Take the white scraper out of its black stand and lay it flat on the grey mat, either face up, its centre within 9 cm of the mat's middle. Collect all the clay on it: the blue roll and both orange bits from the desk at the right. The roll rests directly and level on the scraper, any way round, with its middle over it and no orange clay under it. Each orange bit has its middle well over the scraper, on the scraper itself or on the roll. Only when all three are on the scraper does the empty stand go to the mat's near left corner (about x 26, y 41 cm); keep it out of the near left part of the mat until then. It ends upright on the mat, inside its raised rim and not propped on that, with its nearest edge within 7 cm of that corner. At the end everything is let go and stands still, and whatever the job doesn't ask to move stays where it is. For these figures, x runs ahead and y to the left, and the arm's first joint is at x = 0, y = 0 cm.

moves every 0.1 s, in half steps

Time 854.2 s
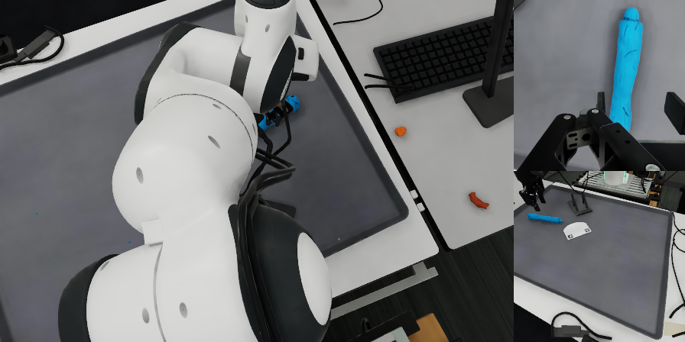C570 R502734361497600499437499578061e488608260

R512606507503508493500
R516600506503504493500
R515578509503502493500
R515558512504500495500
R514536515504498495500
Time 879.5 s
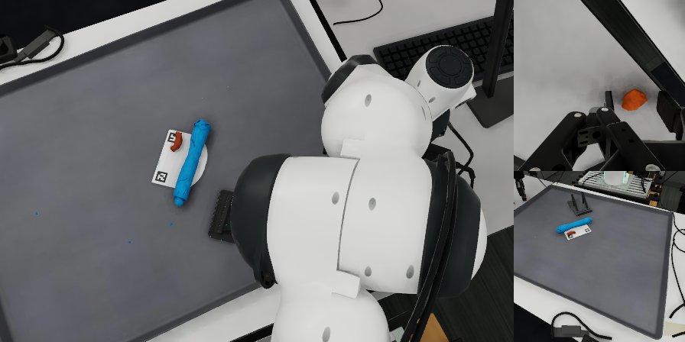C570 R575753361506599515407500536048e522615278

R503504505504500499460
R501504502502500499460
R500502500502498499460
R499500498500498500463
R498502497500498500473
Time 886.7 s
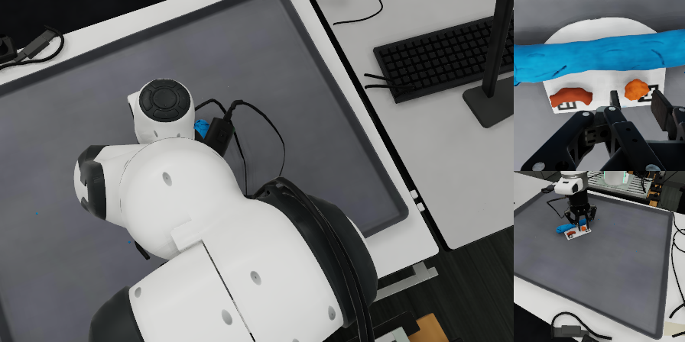C570 R455747338484598507463501407037e498602257

R541352478497494492500
R588346455494490487506
R625358431492486484506
R658402409491484482505
R675442398490484480500
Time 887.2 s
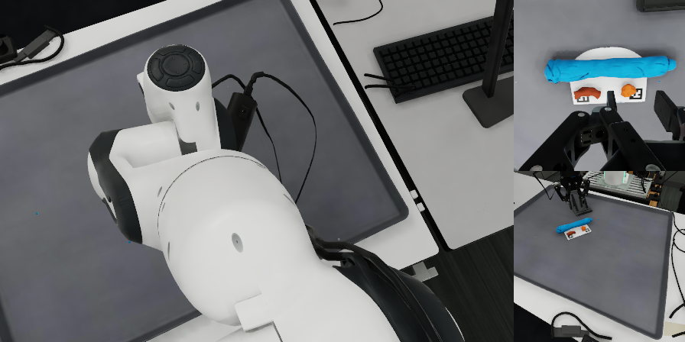C570 R470726334491599505469502405043e509592242

R677470397491484482500
R671484401492482484500
R639488417493484490500
R607486430496486493500
R564484449497490495500
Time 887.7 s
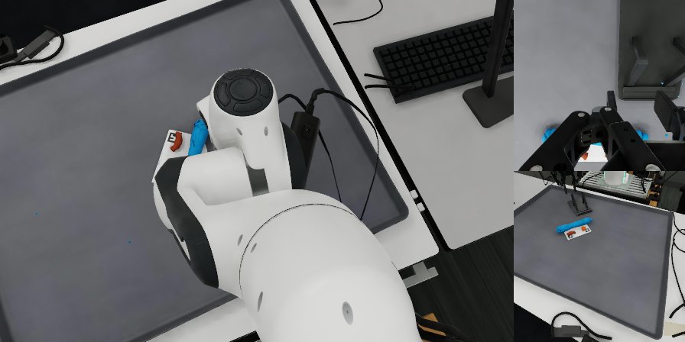C570 R496725323499600501474501403043e519588231

R535484463496492498500
R519486474497492499500
R513488480497492499500
R514488484497492499500
R514488484497494499500
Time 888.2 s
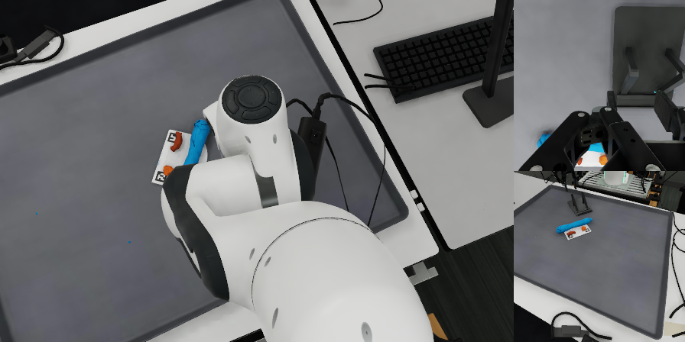C570 R498724320500600501476501403043e521587228

R512488485
R508490490
R503494493
hold
hold
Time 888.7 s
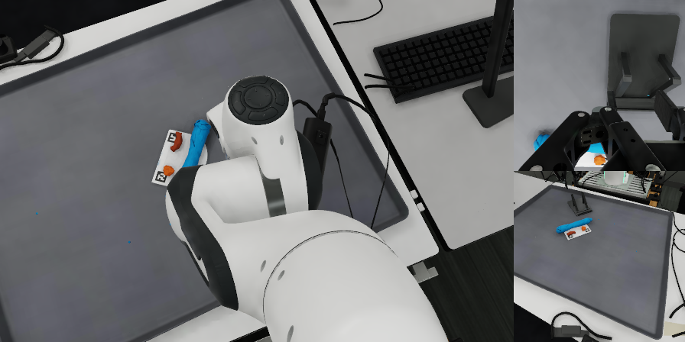C570 R500722318499600500477500403043e523587225

R497504502
R497504502
R498502504
R499502503
R499502503
R501502504
R499502503
R499502503
R499522503
R498540504
R498560504
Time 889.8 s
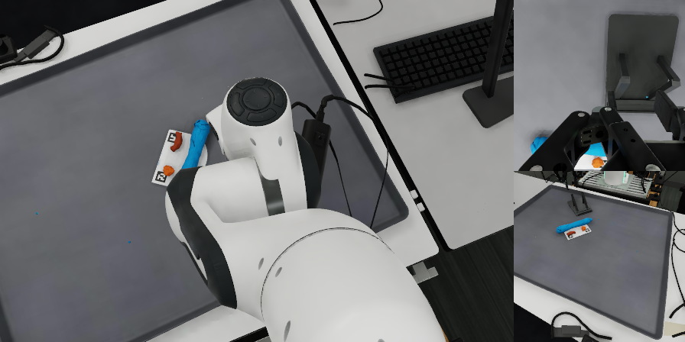C570 R500724318500600499478499403043e522587227

R497572507
R495570508
R495562508
R495546508
R495534508
